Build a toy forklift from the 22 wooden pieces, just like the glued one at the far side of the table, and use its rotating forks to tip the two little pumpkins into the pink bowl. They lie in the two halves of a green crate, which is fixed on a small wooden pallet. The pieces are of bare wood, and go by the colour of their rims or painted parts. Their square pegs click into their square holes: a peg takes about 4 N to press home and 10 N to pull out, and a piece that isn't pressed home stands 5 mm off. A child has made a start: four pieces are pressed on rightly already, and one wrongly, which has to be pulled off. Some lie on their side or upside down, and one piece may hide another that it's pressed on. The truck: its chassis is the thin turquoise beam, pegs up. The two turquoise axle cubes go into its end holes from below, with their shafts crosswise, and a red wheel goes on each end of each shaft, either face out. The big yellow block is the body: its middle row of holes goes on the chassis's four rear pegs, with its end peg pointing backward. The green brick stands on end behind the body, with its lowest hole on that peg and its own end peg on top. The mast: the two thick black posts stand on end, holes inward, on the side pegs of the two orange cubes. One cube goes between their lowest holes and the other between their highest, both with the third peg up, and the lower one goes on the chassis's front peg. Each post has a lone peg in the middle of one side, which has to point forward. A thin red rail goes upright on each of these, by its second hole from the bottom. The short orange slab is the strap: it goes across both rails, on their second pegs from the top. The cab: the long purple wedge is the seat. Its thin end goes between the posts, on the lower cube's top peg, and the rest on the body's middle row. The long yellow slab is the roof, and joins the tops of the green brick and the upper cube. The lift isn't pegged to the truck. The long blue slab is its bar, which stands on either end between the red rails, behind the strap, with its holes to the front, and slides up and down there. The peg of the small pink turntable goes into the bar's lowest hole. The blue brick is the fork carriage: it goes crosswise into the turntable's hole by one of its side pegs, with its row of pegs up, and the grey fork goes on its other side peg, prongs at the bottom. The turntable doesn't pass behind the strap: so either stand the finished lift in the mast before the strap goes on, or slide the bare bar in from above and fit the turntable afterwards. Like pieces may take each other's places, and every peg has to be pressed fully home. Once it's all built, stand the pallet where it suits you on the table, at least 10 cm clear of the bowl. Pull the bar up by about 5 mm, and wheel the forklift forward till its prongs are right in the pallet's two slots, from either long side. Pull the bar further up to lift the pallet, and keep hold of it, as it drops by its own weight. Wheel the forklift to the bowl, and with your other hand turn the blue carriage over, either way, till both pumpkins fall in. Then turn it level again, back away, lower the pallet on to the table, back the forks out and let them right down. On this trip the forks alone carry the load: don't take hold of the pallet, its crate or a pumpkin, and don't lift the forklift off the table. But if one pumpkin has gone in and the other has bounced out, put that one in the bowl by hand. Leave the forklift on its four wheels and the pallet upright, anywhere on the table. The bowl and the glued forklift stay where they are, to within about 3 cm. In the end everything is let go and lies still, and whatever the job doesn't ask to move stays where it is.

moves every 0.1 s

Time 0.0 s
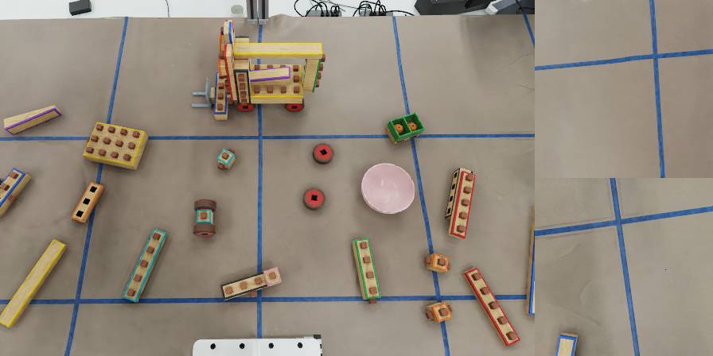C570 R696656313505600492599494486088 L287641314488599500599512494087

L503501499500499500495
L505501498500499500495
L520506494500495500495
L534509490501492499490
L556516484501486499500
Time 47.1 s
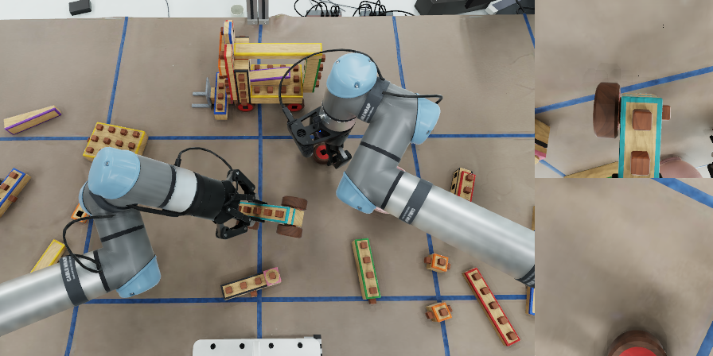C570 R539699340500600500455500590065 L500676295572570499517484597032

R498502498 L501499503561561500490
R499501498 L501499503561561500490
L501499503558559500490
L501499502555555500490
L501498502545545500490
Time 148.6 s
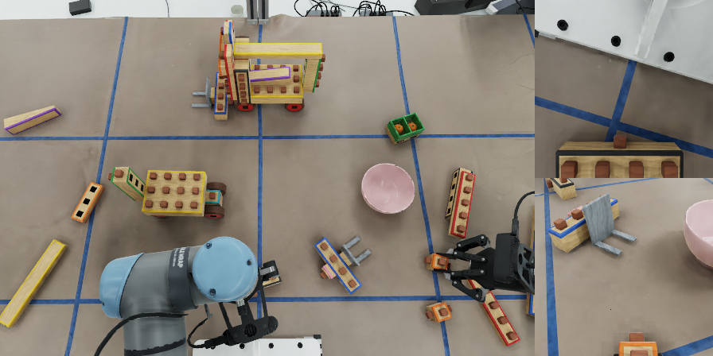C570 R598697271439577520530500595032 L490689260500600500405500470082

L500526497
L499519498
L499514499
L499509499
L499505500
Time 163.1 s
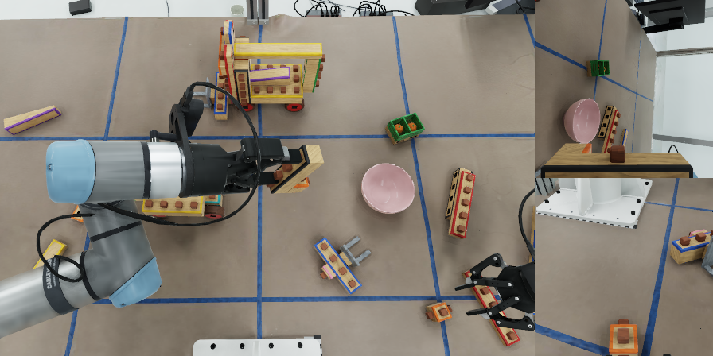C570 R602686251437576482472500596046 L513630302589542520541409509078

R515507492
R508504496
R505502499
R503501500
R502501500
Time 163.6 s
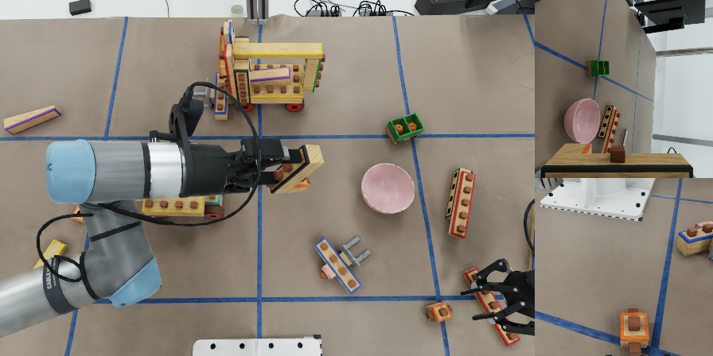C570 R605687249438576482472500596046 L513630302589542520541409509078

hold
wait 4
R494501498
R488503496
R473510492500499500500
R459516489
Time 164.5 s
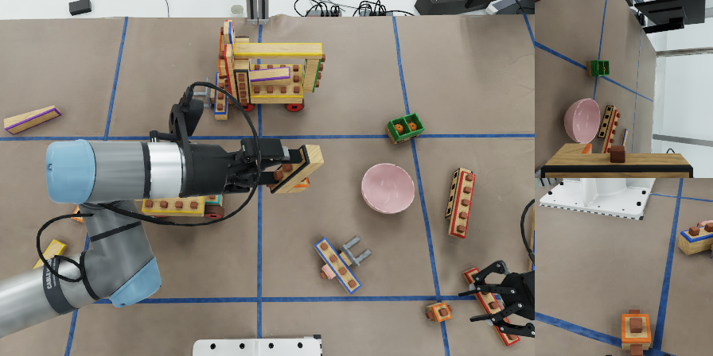C570 R603689248438577482472500596046 L513630302589542520541409509078

R461523490
R467528492
R478525494
R488521497
R493514498
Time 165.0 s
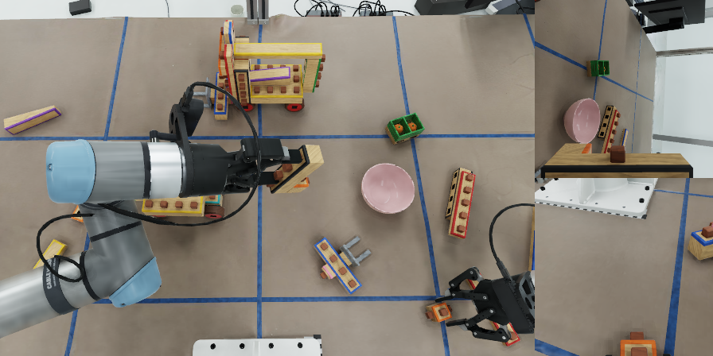C570 R595696246439577482472500596046 L513630302589542520541409509078

R496508499
R497504500
R498502500
hold
hold
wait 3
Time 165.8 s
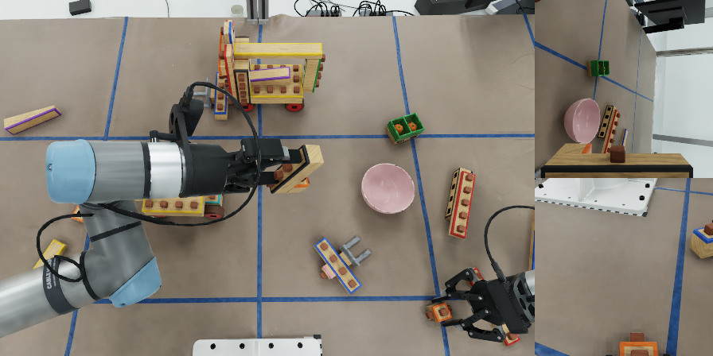C570 R594697246438577482472500596046 L513630302589542520541409509078

hold
hold
R500499500500499500460
R500499500500499500460
R500499500500499500460
hold
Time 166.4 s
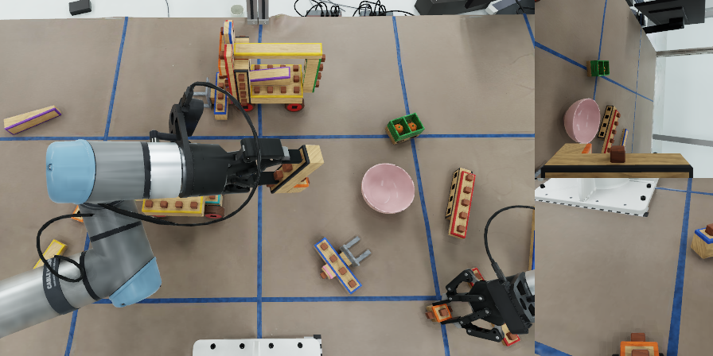C570 R594697245439577481471500596033 L513630302589542520541409509078

R500499501500500500466
R500500501500500500469
R500500501500500500469
R500500500500500500469
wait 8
R500490500
R500481500
R497468504
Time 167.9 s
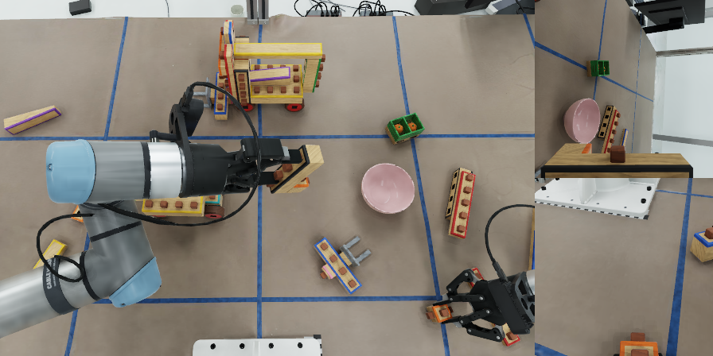C570 R594695245439577481471500596032 L513630302589542520541409509078

R494459508500501501490
R482454519499501504490
R472452529499502506490
R458447543498502509490
R446443553497502511490
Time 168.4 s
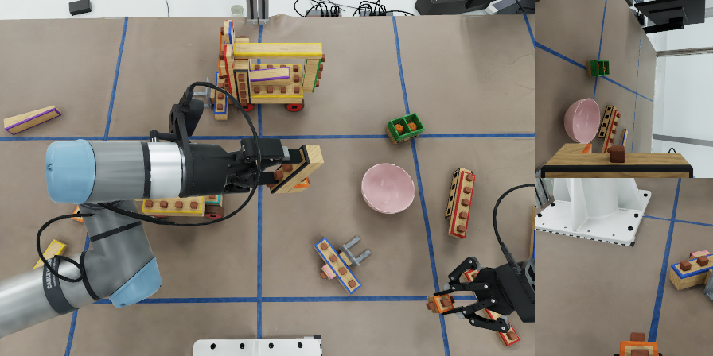C570 R588682252435574481472500596032 L513630302589542520541409509078

R438439561497503512490
R434436566497503513490
R432434568497503513490
R431433569497503513490
R432434570497503513490
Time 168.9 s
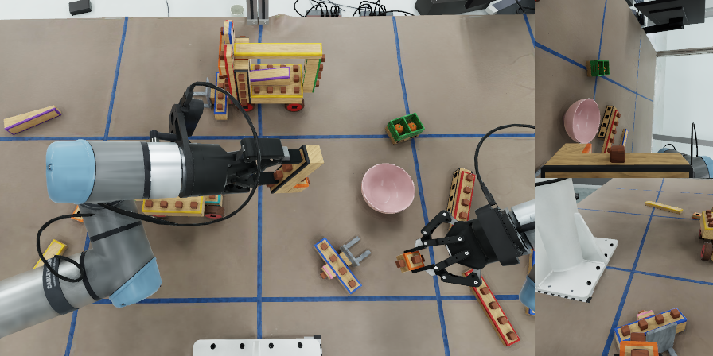C570 R568664270425564481475500597032 L513630302589542520541409509078

R432433570497502514490
R432433570497502514490
R431433570497502514490
R433434569497502513490
R434436567497503513490
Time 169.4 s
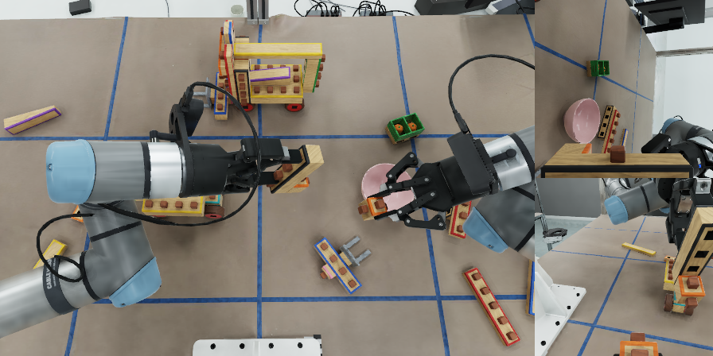C570 R549646289417553481477500597032 L513630302589542520541409509078

R443444559497502511490
R451452550498502510490
R466465536498501507490
R477476524499501505490
R487486515
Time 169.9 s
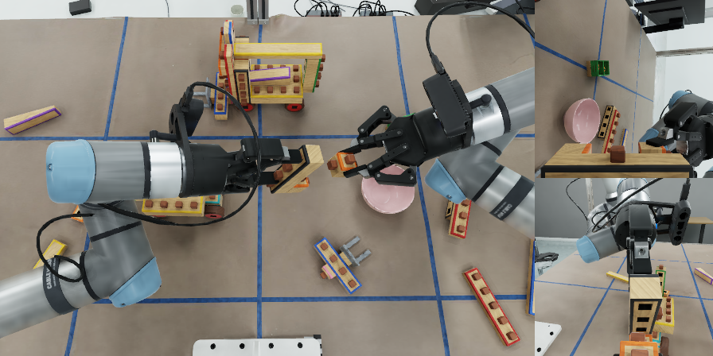C570 R534632303412543481479501598032 L513630302589542520541409509078

R494492509
R497496505
R499497504
R500498503
R500498502
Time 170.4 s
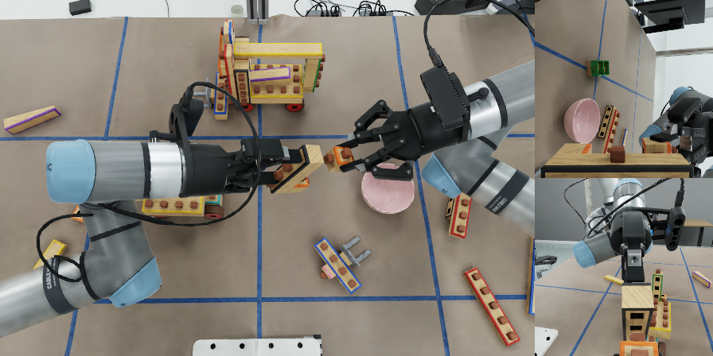C570 R532630305411542481480501598032 L513630302589542520541409509078

hold
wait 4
R496498499
R492496498500498500490
R491495498
R490494498
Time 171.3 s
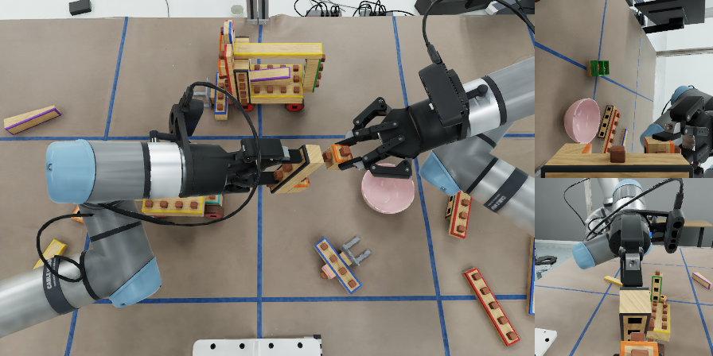C570 R531629306411542481479500598032 L513630302589542520541409509078

R492496498
R495498498
R497499498
R498500498
R498500498
R498500498
R498500498
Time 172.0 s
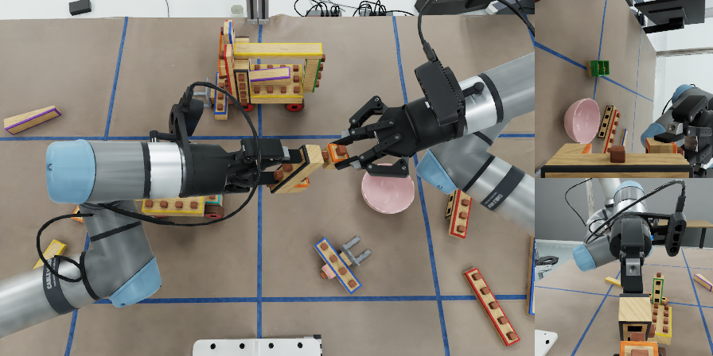C570 R530628305411542480478500598032 L513630302589542520541409509078

hold
hold
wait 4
R500499501500500499490
hold
hold
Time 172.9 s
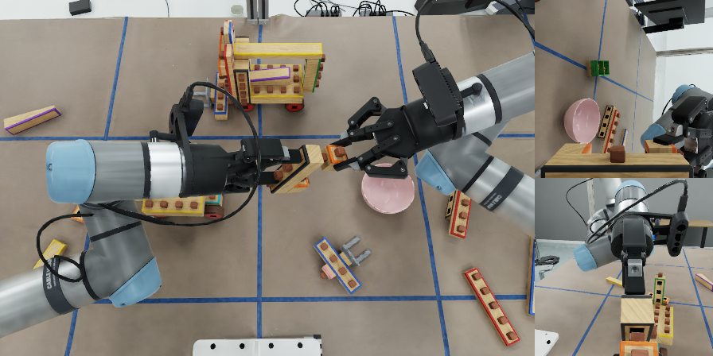C570 R529628305412542480478501598032 L513630302589542520541409509078

R499499501
R498498501
R498498500
R498498500
R498499499
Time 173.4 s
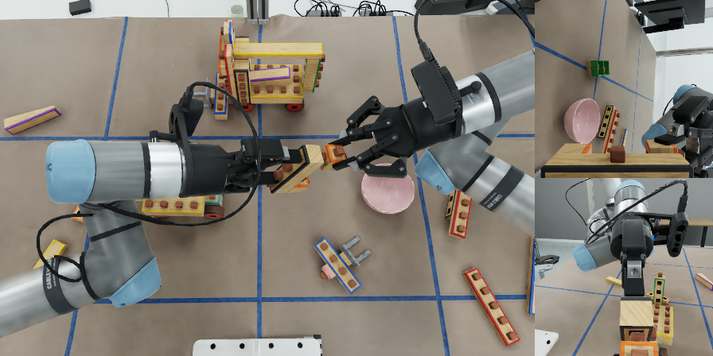C570 R529628305412543480478501598032 L513630302589542520541409509078

R498500499
R498500499
R498501498
R498501497
R497502497
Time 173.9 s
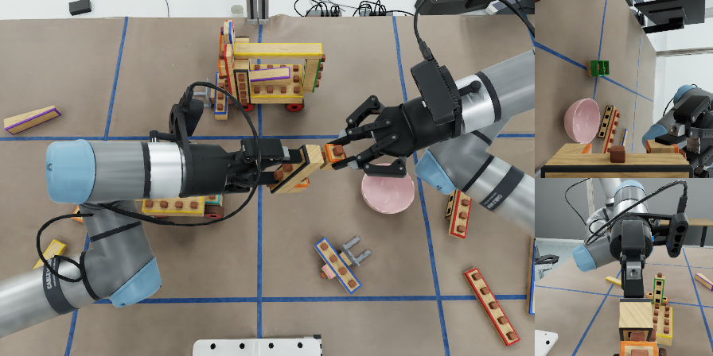C570 R528627305412543480478501598032 L513630302589542520541409509078

R497501497
R497501497
R498500498
R498499499
hold
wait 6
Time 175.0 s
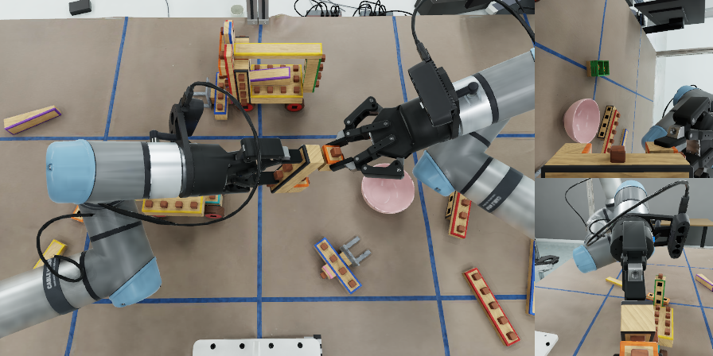C570 R527627305412543480478501598032 L513630302589542520541409509078

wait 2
R499500500
R498499500
R496498499
R495498499
R494497499
R494498499
R495498499
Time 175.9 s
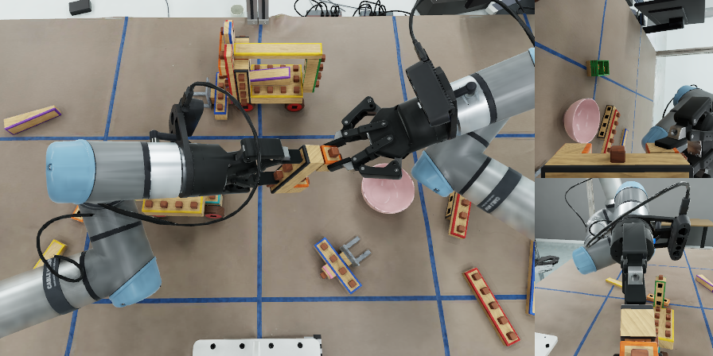C570 R526627304412543480478501598032 L513630302589542520541409509078

R496498499
R496498499
R497499500
R498499500
hold
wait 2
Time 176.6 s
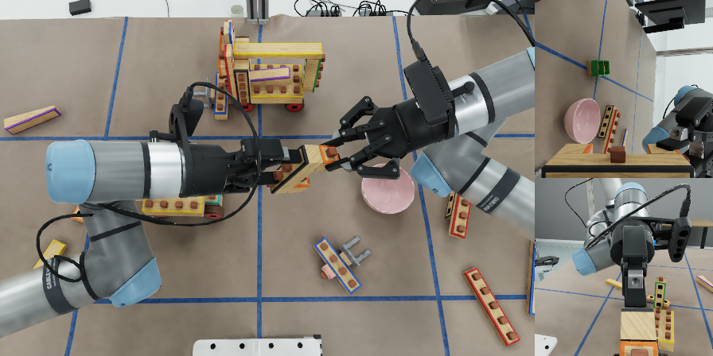C570 R525626304412543480478501598032 L513630302589542520541409509078

hold
hold
R500500500500500499514
R500500500500500499514
R500500500500500499514
R501500500500500500514
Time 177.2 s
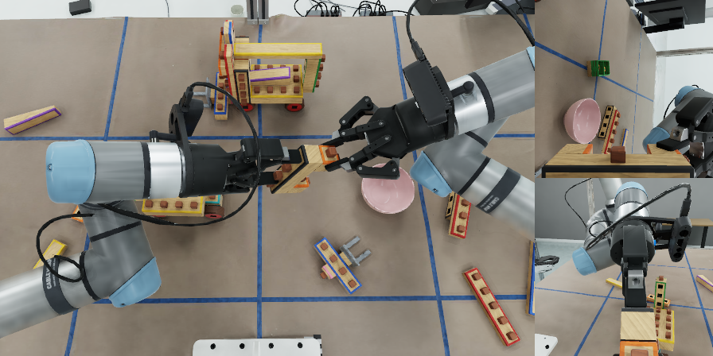C570 R525626304412543480478501598039 L513630302589542520541409509077

R504499501500500500514
R507498502
R520493505
R533488509499501499500
R545494510494507495500
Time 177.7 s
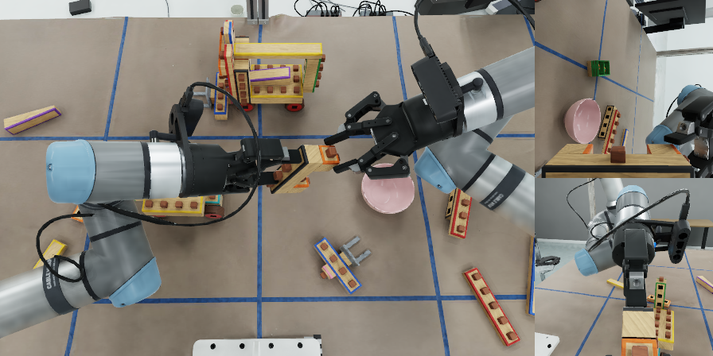C570 R527625304412543479477501597046 L512630302589542520541409509077

R553501511490512491500
R563519511481523483500
R572535511473532476500
R581549511466541470500
R589558511461547465500
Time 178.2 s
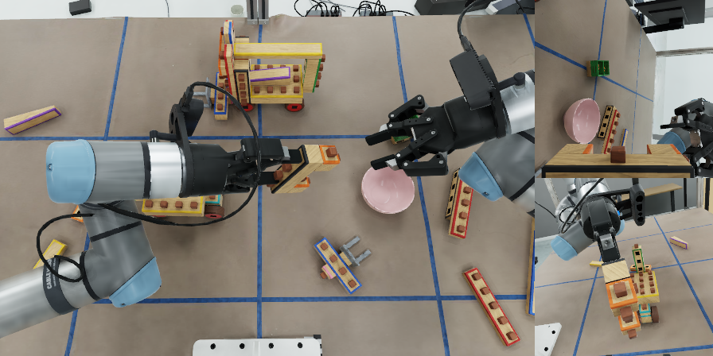C570 R545629307416553488499519598046 L513630302589542520541409509077

R595564511458551463500
R599567510456553461500
R601568509455554460500
R602569508455554460500
R602568508454554460500
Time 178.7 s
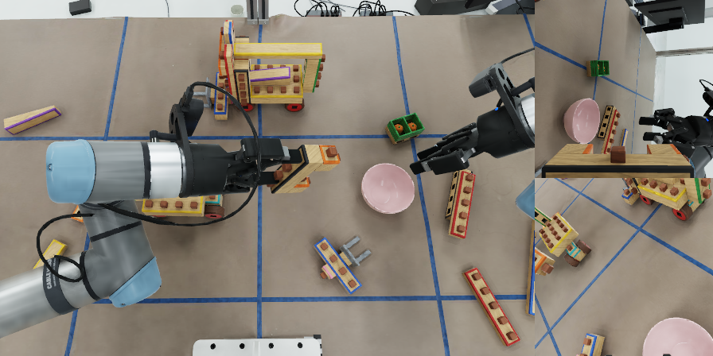C570 R575651311443582497564546561046 L513630302589542520541409509077

R602568507454554460500
R602567506454554460500
R601566505455554460500
R593561504458550463500
R585555503461547466500
